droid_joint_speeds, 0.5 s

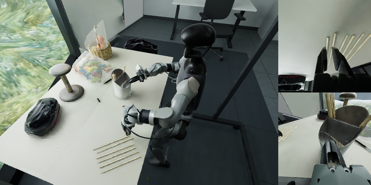R joints -25 -27 28 -19 35 31 -4, 346 1 118, 76 61 -23, 62 -78 0, 0. L joints -47 83 -54 14 27 -38 -63, 250 312 40, 8 14 -99, -67 74 5, 13. Camera 77 655 757, 21 -66 -72, -95 -30 0

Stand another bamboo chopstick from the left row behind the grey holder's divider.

[0.00, 0.00, 0.00, 0.00, 0.00, 0.00, 0.00, 1.00, 0.06, -0.08, -0.03, 0.04, 0.10, 0.05, 0.09, 0.84]
